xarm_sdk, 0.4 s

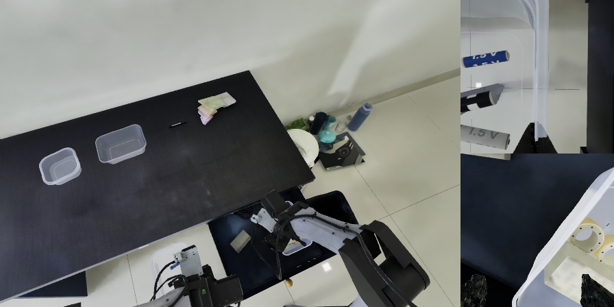R 239 -152 -45, -2 5 -100, 79 -61 -5, 63. L 129 112 27, 37 17 -91, 35 -93 -4, 2. Camera 77 14 832, 49 -2 -87, -3 -100 1
right.set_servo_cartesian([239.1, -151.7, -45.1, -177.3, -1.2, 52.6])
right.set_gripper_position(568)
left.set_servo_cartesian([128.5, 112.2, 26.7, -177.8, -23.9, 19.8])
left.set_gripper_position(17)

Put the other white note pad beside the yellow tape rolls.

right.set_servo_cartesian([246.4, -124.1, -32.8, -180.6, -1.8, 28.8])
right.set_gripper_position(620)
left.set_servo_cartesian([128.6, 112.1, 26.5, -177.8, -23.9, 19.8])
left.set_gripper_position(0)
